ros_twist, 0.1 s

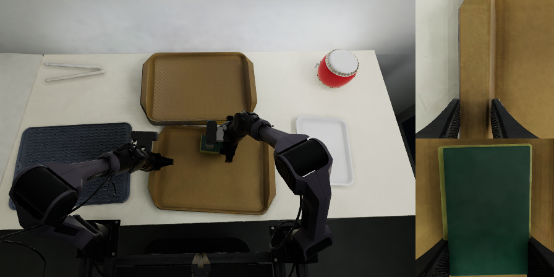R 324 -79 22, 4 25 -97, 100 -3 3, 57. L 244 159 39, 25 -10 -96, -2 -99 10, 27. Camera -12 -13 942, 36 -1 -93, 3 -100 2

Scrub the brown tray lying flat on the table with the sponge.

right_twist: {linear: {x: -0.145, y: 0.003, z: 0.000}, angular: {x: 0.00, y: 0.00, z: 0.00}}
right_gripper: {position: 0.015}
left_twist: {linear: {x: 0.000, y: 0.000, z: 0.000}, angular: {x: 0.00, y: 0.00, z: 0.00}}
left_gripper: {position: 0.000}
